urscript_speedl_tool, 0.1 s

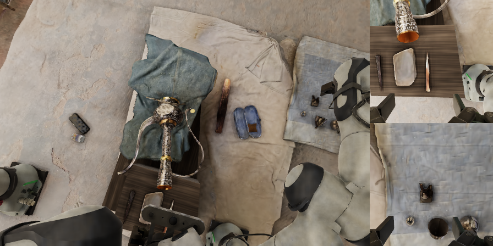R 630 909 270, 1 100 -1, 96 -1 -27, 87. L -48 596 -181, -1 100 0, 97 1 -26, 88. Camera 1045, 0 99 17, 100 0 0

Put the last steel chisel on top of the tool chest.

halt
